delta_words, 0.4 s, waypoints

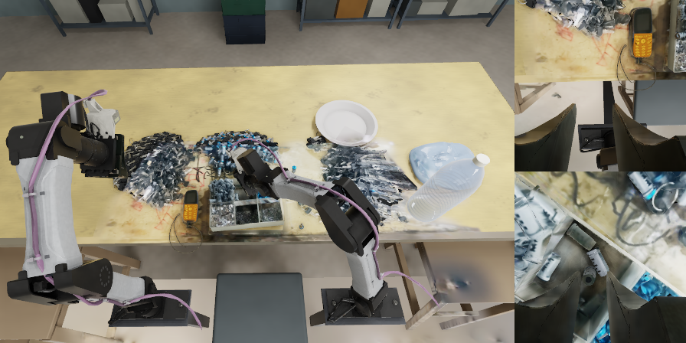R -53 849 467, -42 75 51, 77 0 64, 24. L -369 578 361, 1 89 46, 100 0 -2, 35. Camera 895, -2 85 53, 100 2 0

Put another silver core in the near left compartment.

R right 80 up 70 near 60 cw 21 tipleft 4 open 15 L up 1 away 1 cw 1 open 1
